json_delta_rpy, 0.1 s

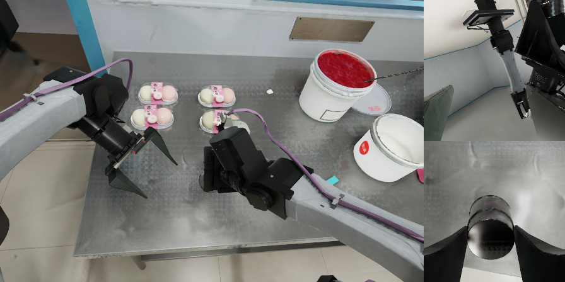R 293 -101 131, 64 19 -75, 10 -98 -16, 54. L 261 37 207, -37 -68 -63, 64 -68 36, 87. Camera 15 -6 698, 56 -14 -82, -8 -99 11

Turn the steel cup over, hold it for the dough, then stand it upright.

{"right": {"position": {"x": -3.3, "y": -0.2, "z": 7.3}, "rotation": {"roll": 1.2, "pitch": -1.2, "yaw": -0.5}, "grip": 0.46}, "left": {"position": {"x": 1.4, "y": -7.4, "z": -0.6}, "rotation": {"roll": -0.9, "pitch": 1.8, "yaw": 0.5}}}
